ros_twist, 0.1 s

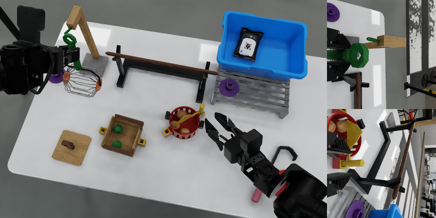R 469 -77 99, 71 62 -34, 65 -76 0, 36. L 546 368 255, 72 -6 -69, -7 -100 1, 20. Camera 142 22 896, 39 7 -92, 18 -98 0

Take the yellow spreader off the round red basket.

right_twist: {linear: {x: 0.000, y: 0.000, z: 0.000}, angular: {x: 0.00, y: 0.00, z: 0.00}}
right_gripper: {position: 0.036}
left_twist: {linear: {x: 0.007, y: 0.036, z: -0.011}, angular: {x: 0.03, y: -0.02, z: 0.07}}
left_gripper: {position: 0.007}
